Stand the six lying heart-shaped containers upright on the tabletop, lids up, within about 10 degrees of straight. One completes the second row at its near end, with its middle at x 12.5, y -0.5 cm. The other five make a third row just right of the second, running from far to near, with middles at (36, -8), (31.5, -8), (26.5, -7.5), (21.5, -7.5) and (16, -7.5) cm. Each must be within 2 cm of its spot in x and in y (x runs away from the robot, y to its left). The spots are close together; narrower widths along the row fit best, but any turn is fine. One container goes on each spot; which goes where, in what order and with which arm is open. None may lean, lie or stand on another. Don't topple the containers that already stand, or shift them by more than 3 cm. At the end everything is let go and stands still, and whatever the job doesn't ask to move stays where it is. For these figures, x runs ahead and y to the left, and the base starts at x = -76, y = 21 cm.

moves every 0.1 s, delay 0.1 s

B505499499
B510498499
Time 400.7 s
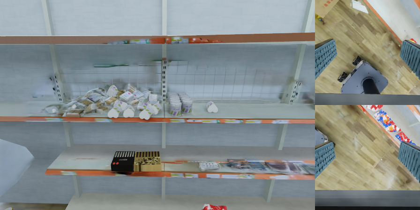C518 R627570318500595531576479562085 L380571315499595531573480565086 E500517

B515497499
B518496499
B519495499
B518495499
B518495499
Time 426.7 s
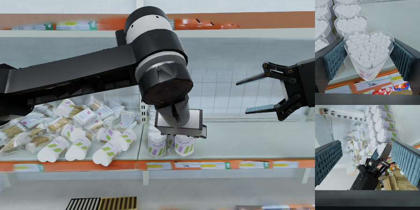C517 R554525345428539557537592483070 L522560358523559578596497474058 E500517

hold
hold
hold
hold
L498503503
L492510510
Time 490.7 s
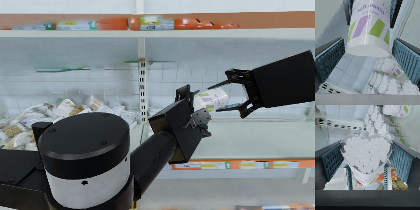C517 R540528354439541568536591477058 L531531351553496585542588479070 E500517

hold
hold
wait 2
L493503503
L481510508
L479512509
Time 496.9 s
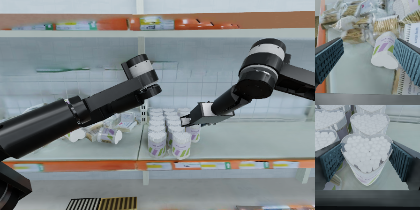C517 R534564387491559580599500511058 L419559373415542533536500593071 E500517

hold
R501500500500500500515
R501500500501500500515
R502500500500500500513
R502500500500500500505
R501496499
R501492498
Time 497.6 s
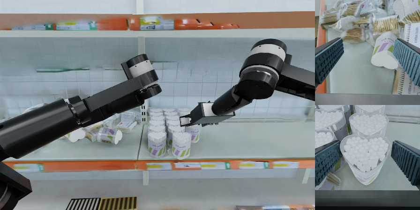C517 R535564387491559580599500511070 L419559373415542533536500593071 E500517

R501490498
R501490498
R501490497
R500490497
R500493498
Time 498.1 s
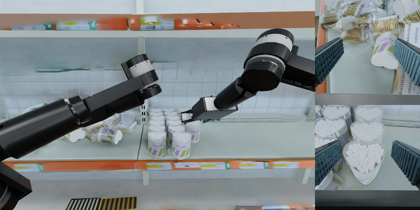C517 R535559386491559580599500511070 L419559373415542533536500593071 E500517

R500498499
hold
hold
R503498499499501502500
R509494493497503508500
R516488485495505516500
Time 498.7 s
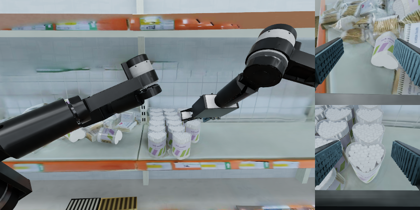C517 R536558385490560580599503510070 L419559373415542533536500593071 E500517

R522481477494507523500
R524475470492508529500
R521469462491507533500
R518463456491506536500
R514460452491505537500
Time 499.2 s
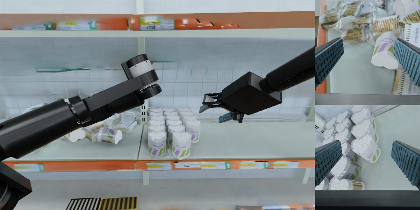C517 R545546369469561573586551494070 L419559373415542533536500593071 E500517

R510459450491504535500
R507459452492502532500
R505463457494501528500
R503471467495500521500
R502483480497499512500
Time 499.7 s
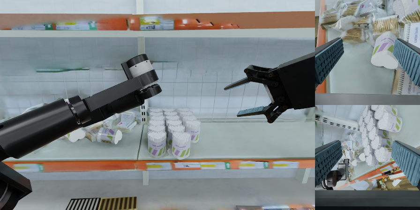C517 R549527345441545567544588480070 L419559374415542533536500593071 E500517

R501493492499500505500
R501499499
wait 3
B501495500
B501490500
B502485500
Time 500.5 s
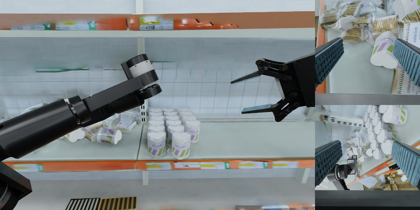C517 R549524341437541566537591479070 L419559373415542533536500593071 E500517

B502482500
B502482500
B503482500
B503482500
B503482500
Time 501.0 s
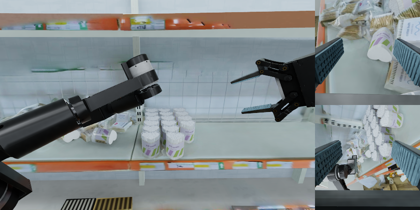C518 R551525343437541566537591479070 L420560374415542532535500594071 E500517

B503482500
B503482500
B503482500
B503482500
B503482500
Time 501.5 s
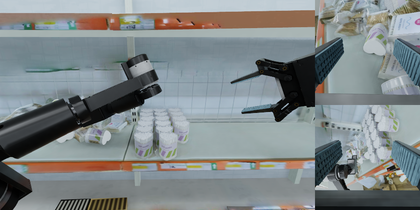C518 R552524344436541565537591479070 L421559374415542531535500594071 E500517

B503482500
B503482500
B503482500
B503482500
B503482500
